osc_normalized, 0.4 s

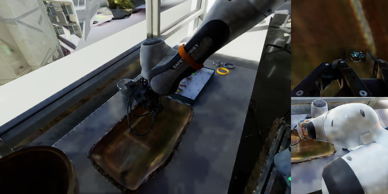R 550 187 29, 0 0 -100, 94 -34 0, 39. Camera 203 568 574, 54 -53 -66, -72 -69 -4

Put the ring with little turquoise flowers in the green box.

[-0.005, -0.002, 0.000, 0.000, 0.000, 0.000, 0.12]
